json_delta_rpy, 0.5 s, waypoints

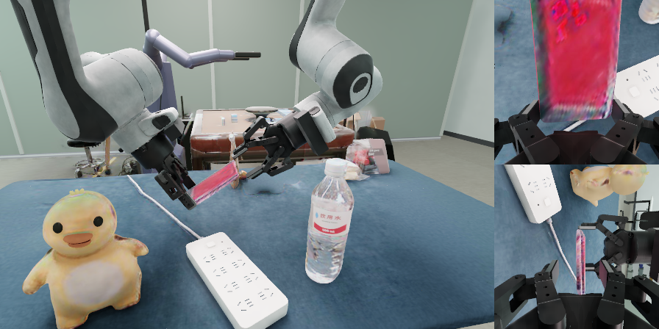R 448 -16 165, -4 84 -54, -1 54 84, 50. L 450 107 93, 2 -54 -84, -100 -3 -1, 83. Camera -99 56 358, 93 -13 -33, -14 -99 0

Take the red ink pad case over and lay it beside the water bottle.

{"right": {"position": {"x": 2.4, "y": 23.8, "z": -15.7}, "rotation": {"roll": 0.3, "pitch": -0.4, "yaw": -0.3}, "grip": 0.00}, "left": {"position": {"x": 0.0, "y": 0.2, "z": 0.1}, "grip": 0.82}}
